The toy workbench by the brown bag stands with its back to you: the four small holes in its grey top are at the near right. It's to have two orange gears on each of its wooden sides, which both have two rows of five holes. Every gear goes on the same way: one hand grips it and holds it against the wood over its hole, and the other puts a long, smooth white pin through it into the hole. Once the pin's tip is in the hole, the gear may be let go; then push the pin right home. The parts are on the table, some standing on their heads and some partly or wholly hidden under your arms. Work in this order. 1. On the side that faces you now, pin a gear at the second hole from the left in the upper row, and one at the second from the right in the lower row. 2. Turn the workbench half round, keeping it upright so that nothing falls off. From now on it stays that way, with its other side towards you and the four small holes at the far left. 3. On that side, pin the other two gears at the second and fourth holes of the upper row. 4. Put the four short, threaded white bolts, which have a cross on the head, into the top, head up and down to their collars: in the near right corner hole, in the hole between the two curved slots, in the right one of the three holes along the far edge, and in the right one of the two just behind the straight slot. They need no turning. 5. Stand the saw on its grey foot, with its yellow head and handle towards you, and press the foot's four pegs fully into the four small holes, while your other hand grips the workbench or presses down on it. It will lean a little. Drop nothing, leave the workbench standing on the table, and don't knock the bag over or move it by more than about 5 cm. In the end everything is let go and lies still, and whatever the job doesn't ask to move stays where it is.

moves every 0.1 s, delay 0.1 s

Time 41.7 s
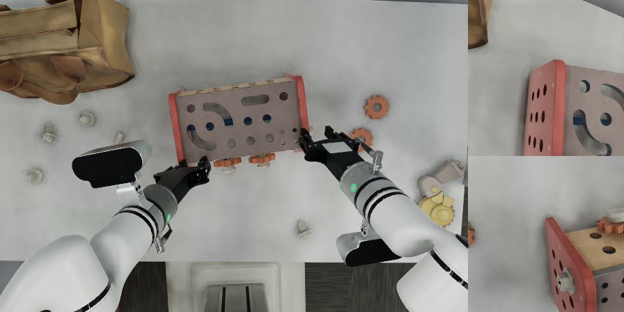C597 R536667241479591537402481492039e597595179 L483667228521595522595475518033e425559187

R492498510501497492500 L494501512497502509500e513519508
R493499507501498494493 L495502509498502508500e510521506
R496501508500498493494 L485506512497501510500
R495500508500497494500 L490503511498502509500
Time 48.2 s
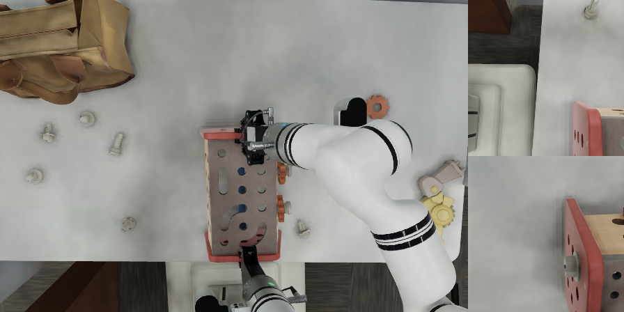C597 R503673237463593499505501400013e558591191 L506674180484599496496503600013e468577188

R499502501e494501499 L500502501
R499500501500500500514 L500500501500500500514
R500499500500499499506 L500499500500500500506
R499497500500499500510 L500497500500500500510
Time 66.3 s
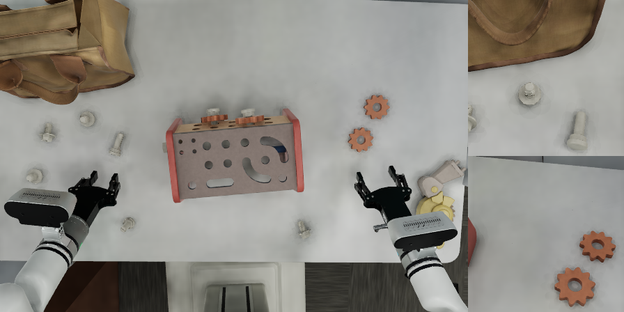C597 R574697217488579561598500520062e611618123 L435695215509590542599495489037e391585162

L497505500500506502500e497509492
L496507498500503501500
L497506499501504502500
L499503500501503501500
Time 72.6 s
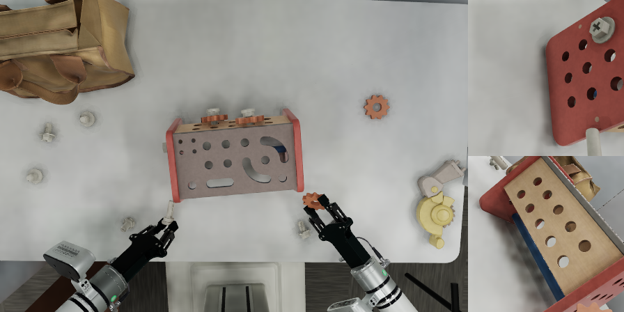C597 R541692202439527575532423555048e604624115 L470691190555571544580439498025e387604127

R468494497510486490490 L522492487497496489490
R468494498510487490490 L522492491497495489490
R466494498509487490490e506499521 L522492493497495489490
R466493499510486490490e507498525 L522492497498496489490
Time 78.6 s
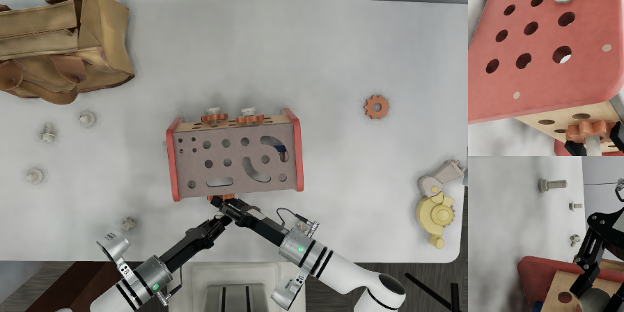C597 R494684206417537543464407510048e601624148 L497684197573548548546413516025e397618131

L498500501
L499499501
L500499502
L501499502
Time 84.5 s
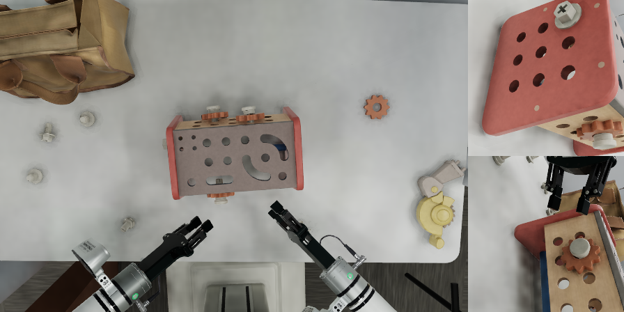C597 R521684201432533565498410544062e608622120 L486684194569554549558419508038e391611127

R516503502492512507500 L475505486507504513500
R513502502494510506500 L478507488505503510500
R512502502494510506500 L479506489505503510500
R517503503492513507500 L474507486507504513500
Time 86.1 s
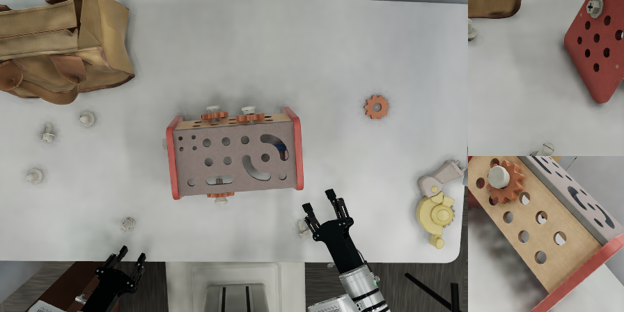C597 R544689206464544582554439557062e595623098 L448695174537572559593475473038e396598093

R511502510494510506500 L481507488504502509500
R509503510494509507500 L483504489505502508500
R516504515492512508500 L476505488508504513500
R510501511494509506500 L483507488504502509500
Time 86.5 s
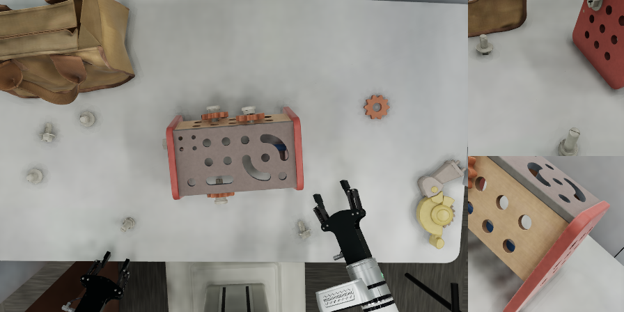C597 R551691211473550582568449553062e587627096 L438698169527572564594494466038e402597085

R508502511494510507500 L497501496
R517505516492514508500 L501498502
R517504519491515509500e470517516 L501499502
R515504519491514510500e480516522 L501499502e505502497
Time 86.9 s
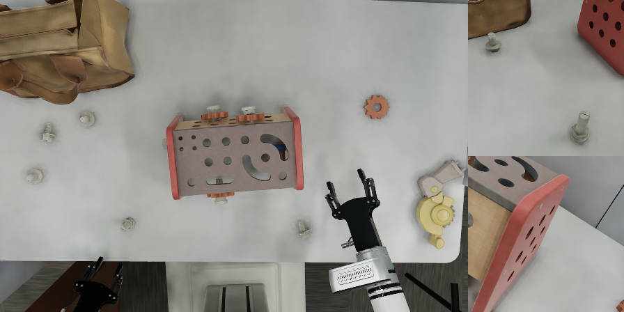C597 R558693216482557580581463545062e573633098 L435699166524572565594499465038e406597081

R518502521492513507500 L502499502e505502497
R515503520491514509500 L503499501
R513502520491514509500e498512532 L501499501
R513503520491514509500e510509533
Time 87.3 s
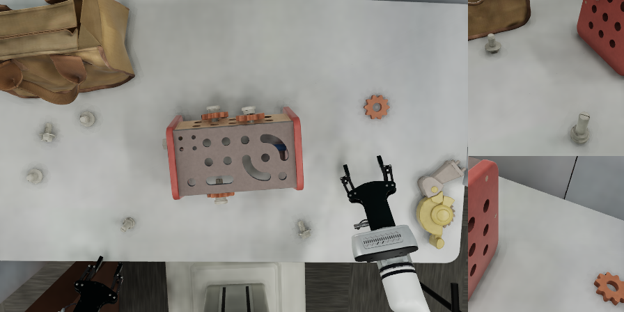C597 R567695223491566575594480529062e566638108 L435699167524572565594500465038e407597081

R511502512495506503500
R508501511496505503500
R512504511494509505500
R509501513495509505500e519500522
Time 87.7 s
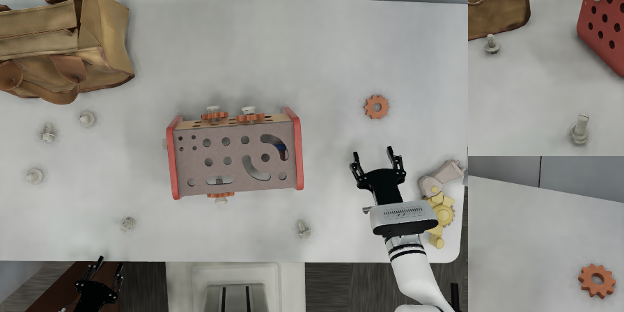C597 R573696228496572569598489517062e570641118 L435699167525572565594499465038e407597081

R501500507497504503500e524497511
R510500505498502500500
R509502505497504502500
R506501507497504503500
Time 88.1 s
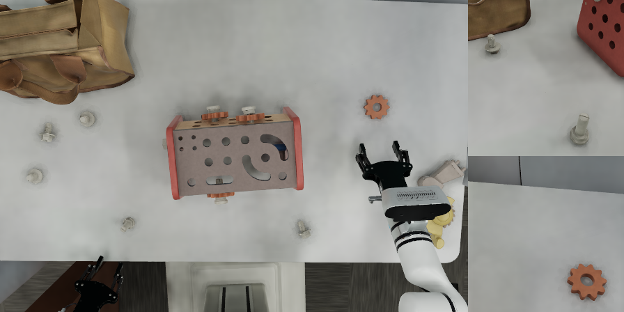C597 R575697231498575566599495509062e576640124 L435699167525572565594499465038e407597081

R504501506498504502500e521495511
R504501505498503502500e524493509
R509500505498502500500
R506500505498503501500
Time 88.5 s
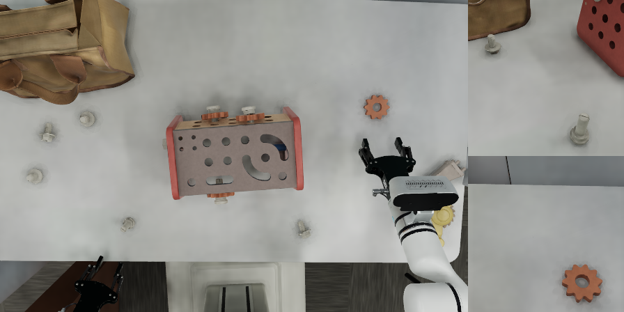C597 R577697233499578563600498504062e581639128 L435699167525572565594499465038e407597081

R503500504498503502500e513495509
R503500502e513495505
R503499502
hold
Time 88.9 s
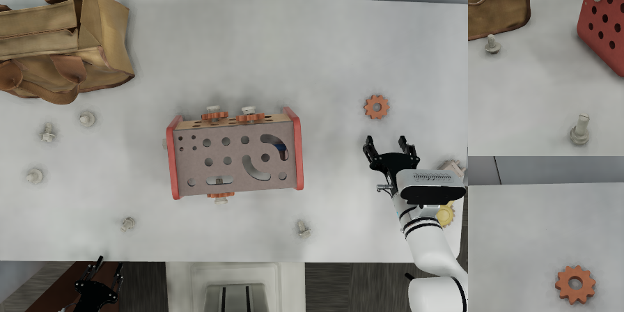C597 R579697234500579561600500501062e585638131 L435699167525572565594499465038e408597081

hold
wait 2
R500506512508500500500 L505502511508500498500
R500512524515500500500 L509504523515500495500
R498517525516501501500 L515504528518499492500
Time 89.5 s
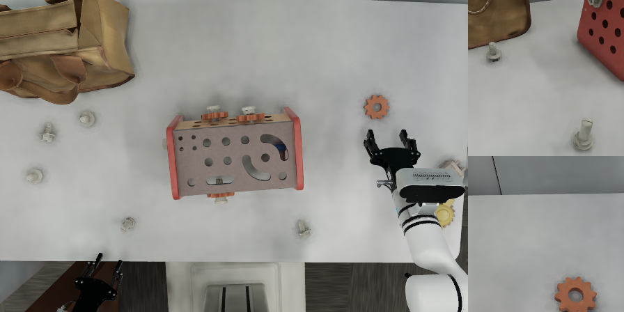C597 R579699239500574568600499501062e583638130 L435700169526567570593501465038e411602081

R497514527517501501500 L516501531519499492500
R497513522514500501500e493502505 L516501530517499492500
R496511519511500500500 L515501529515500493500
R497509515507500500500 L511504523511500495500
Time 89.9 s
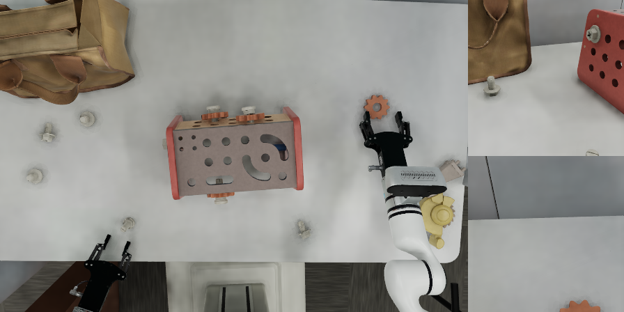C597 R579706248500558581600500500062e579640130 L439703180530546584594501465038e422617086

R496509510503500501500 L509506517507500496500
R498507507 L506508512503500498495
R499506505 L505508509501500499495
R499503503501500500487 L502504505501500500480
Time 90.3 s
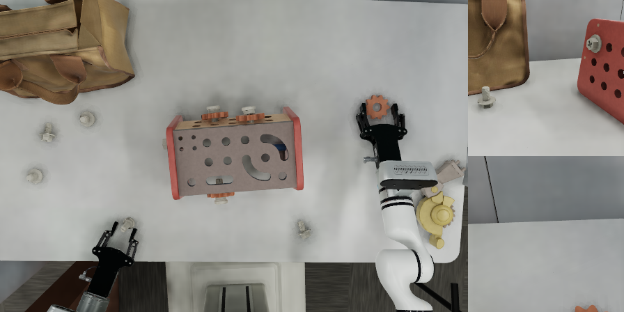C597 R579710251500555584600500500062e579640134 L442706185532538587594500466036e425626094

R499500502501500500487 L501500503501500500482
R499500501500500500492 L500499502500500500489
hold
hold
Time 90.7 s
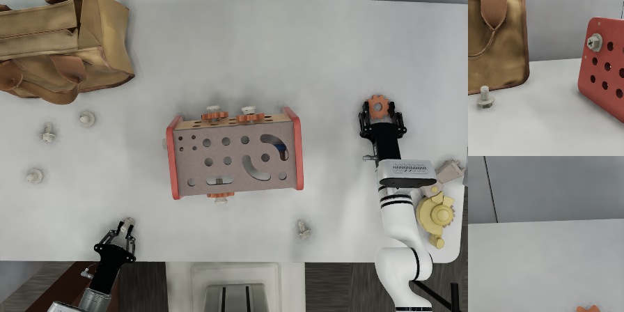C597 R579710252500554584600500500049e579640135 L442706186532537587594500466017e426627095

hold
hold
R499499500500500500491 L500500500500500500483
R499498500500500500491 L500500500500500500483
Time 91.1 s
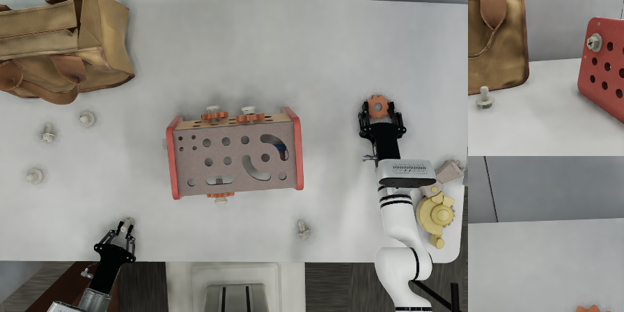C597 R579710252500554584600500500049e578640135 L442707186532538587594500466014e425626095

R500487500500500500492 L500487500500500500488
R501477499500500500492 L500475500500500500488
R502485499500500500492 L498485497500500500488
R502499497 L497499496
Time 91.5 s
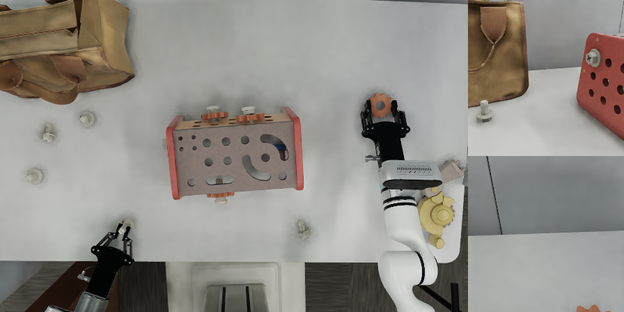C597 R578704253500554584600500500048e578640133 L443700187532537587594500466012e425623091

R502502498
hold
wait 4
L499501500492500503490
L498503499485500505490
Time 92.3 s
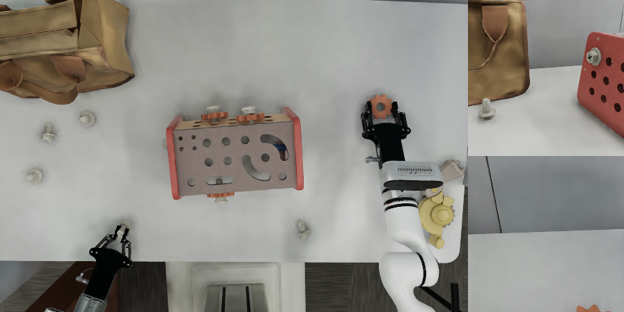C597 R578704252500555584600500500048e578640132 L443700187532539586594499466012e423621090

L494505495482499508490
L492508493480499508490
L493506495481500508490
L491506497482501509490
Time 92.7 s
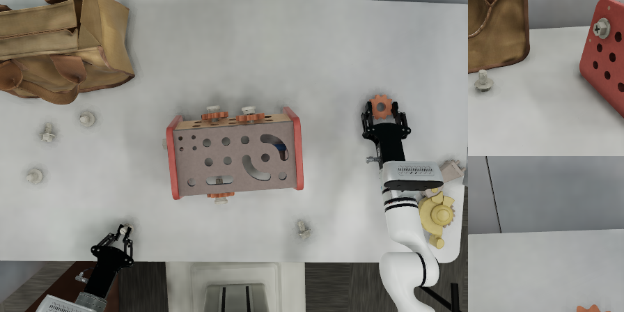C597 R578704252500555584600500500048e578640132 L443702186527562573595497468012e412612089

L492504499482501508490
L492503500482500508490
L492502501483500508490
L494502501483501507490
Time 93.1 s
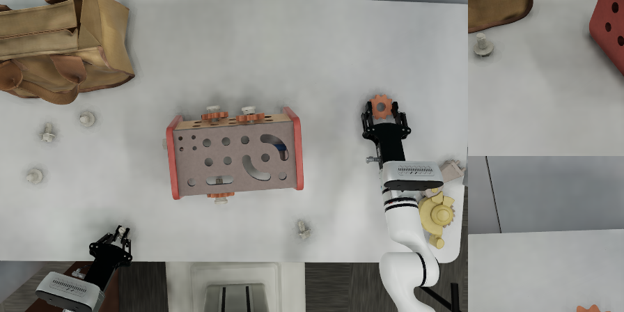C597 R578704252500555584600500500048e578640132 L441703184520582554595497469012e393607108

L495502501482501507490e485491572
L497502502482500507490
L498501503483500507490
L499501501483500506490
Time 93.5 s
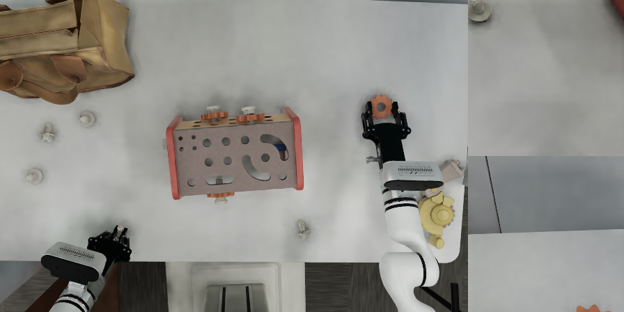C597 R578704252500555584600500500048e578640132 L440705183511595529595498470012e388604136

L498501501482500506490
L498501502482500506490
L501500502483500506490
L503500500483500505490
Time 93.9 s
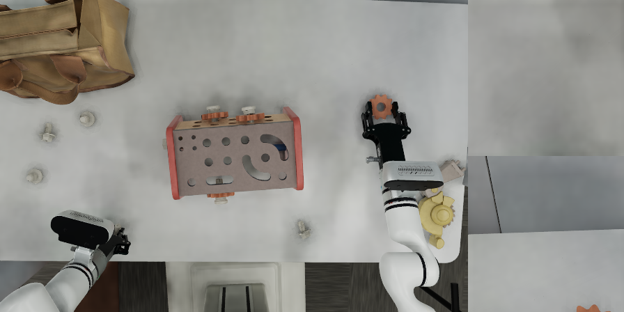C597 R578704252500555584600500500048e578640132 L437706182502600503596499471012e394600157

L504501500482500505490
L504501499482499505490
L506500498482499504490
L505501497481499505490
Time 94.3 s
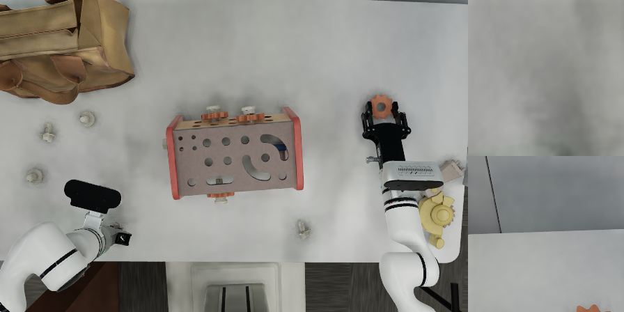C597 R578704252500555584600500500048e578640132 L436707182493597477596500472012e406601172

L506502497483499505490
L508503496484500504490
L507506496488500502490
L509509496493500501490
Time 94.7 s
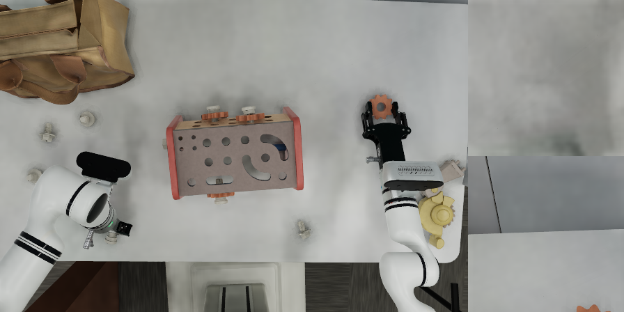C597 R578704252500555584600500500048e578640132 L435708182487588455596501474012e424606180

L506511496496500500490
L506512497
L505507498500500500514
L505502498500501500509
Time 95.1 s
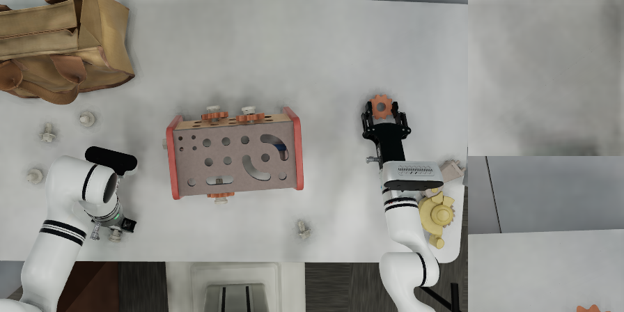C597 R578704252500555584600500500048e578640132 L436712181486586451597501474013e435610181

L501500499500501500506
hold
hold
hold
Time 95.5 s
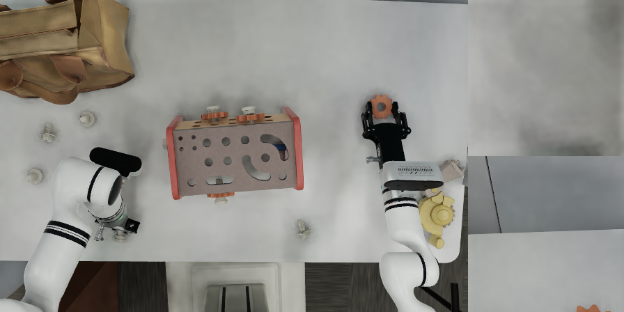C597 R578704252500555584600500500048e578640132 L437712181486586451596500473021e435610181

L499499500500500500515
L500498500500500500515
L501487503500500500509
L501476505
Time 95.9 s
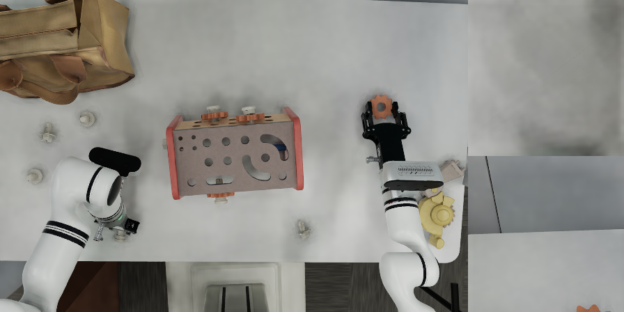C597 R578704252500555584600500500048e578640132 L437711181486586451596501473034e434609181

L500483505
L500494503
hold
L502499500
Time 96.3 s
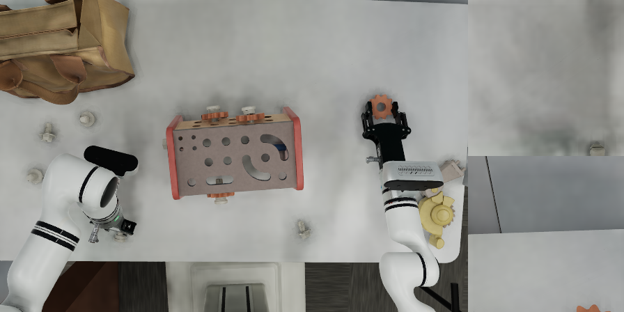C597 R578704252500555584600500500048e578640132 L437706183486586451596501473035e429606182

L502499500
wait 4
L499498495507500498500
L498497490515500496500
L487495487517499495500
L484495488517499496500
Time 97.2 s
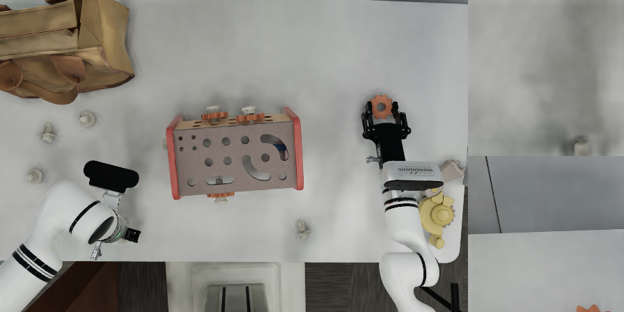C597 R578704252500555584600500500048e578640132 L440704180490593464596499473035e416603177

L487496489518499496500
L490496489517500496500
L490496488517500496500
L492496488517500496500
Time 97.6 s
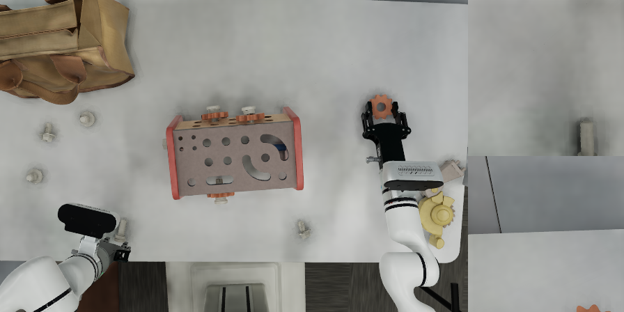C597 R578704252500555584600500500048e578640132 L437702176497599489596500474035e396598163

L491496486517500496505
L493496487517500496505
L494498490509500498500
L496498491508500498500
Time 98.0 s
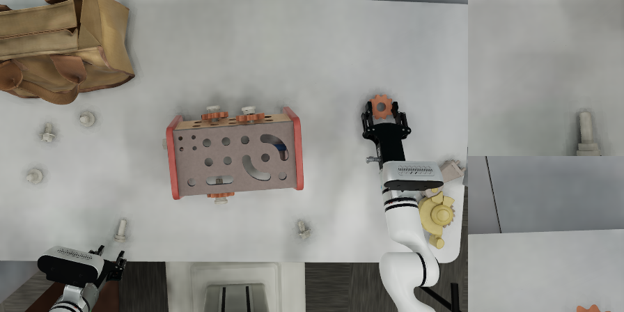C597 R578704252500555584600500500048e578640132 L435700171503599512596500473039e386596144

L498497493511500497500
L497499486509499497500
L497499492505499498500
L498499493504500498500
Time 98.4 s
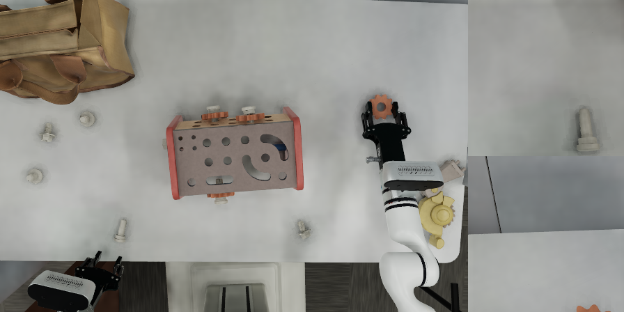C597 R578704252500555584600500500048e578640132 L434699169507596526596500474039e384596129

L499498495506500498500
L498499492506500499500
L499499492506500498500
L500499492506500498500
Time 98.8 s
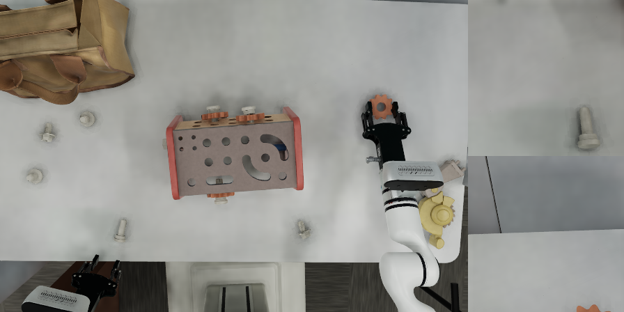C597 R578704252500555584600500500048e578640132 L434698167509593534596500473039e384594119

L498500494503499499500
L499501497
hold
hold
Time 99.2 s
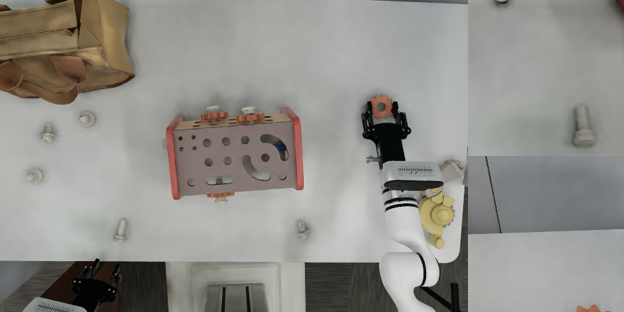C597 R578704252500555584600500500048e578640132 L433698166511592538597500474039e385594112

hold
L503510510502499500500
L508520521503498500500
L511516520502498499500
L510513516
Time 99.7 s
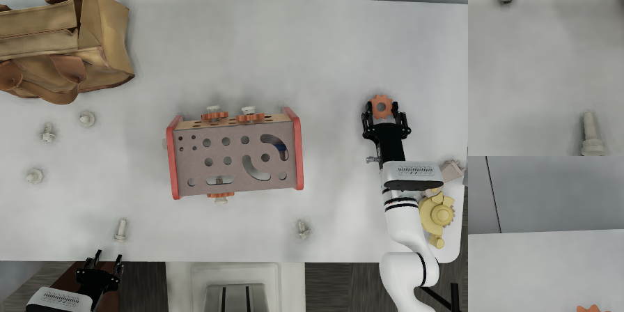C597 R578704252500555584600500500048e578640132 L434703170509591540597501476039e387599114

L506516513501499499500
L506515509
L506513505
L504511503
